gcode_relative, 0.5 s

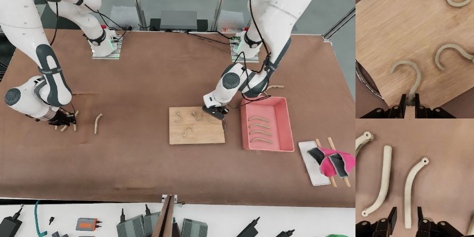R 580 -616 41, 0 0 -100, -32 95 -1, 35. L 496 253 51, 0 2 -100, -50 -86 -2, 17. Camera 839 27 932, -32 0 -95, -1 100 0

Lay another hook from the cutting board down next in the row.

T1 G91 G1 X0.0 Y0.0 Z0.0 A0.0 B0.0 C0.0 S35.4
T2 G91 G1 X-68.6 Y16.3 Z0.3 A-0.2 B0.2 C7.7 S0.0
